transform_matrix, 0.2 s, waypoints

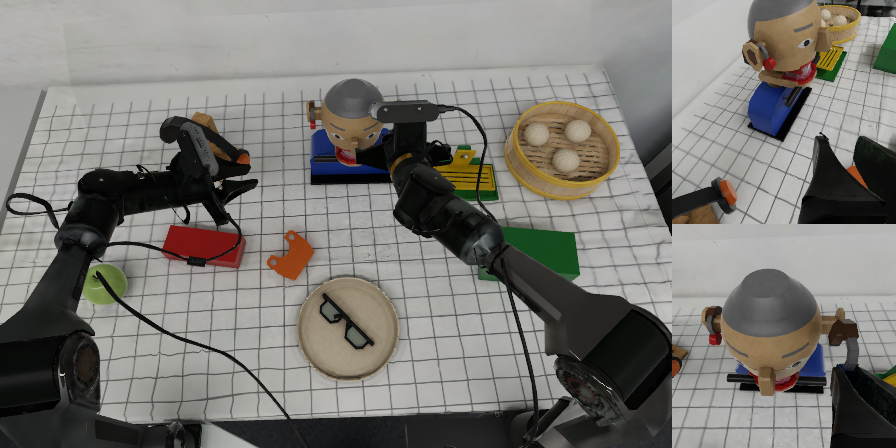R 452 -93 255, 83 3 -55, 2 -100 -2, 8. L 405 157 227, 43 -76 -49, -90 -42 -13, 24. Camera 4 3 857, 44 1 -90, -3 -100 -3
right matrix: 0.551 0.021 0.834 0.452 -0.005 -1.000 0.029 -0.093 0.834 -0.020 -0.551 0.255; gripper: 0.008
left matrix: 0.102 -0.899 0.426 0.405 -0.493 -0.418 -0.764 0.157 0.864 -0.132 -0.485 0.227; gripper: 0.024

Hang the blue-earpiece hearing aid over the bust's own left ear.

right matrix: 0.544 0.013 0.839 0.464 0.015 -1.000 0.006 -0.097 0.839 0.010 -0.544 0.252; gripper: 0.003
left gripper: 0.023
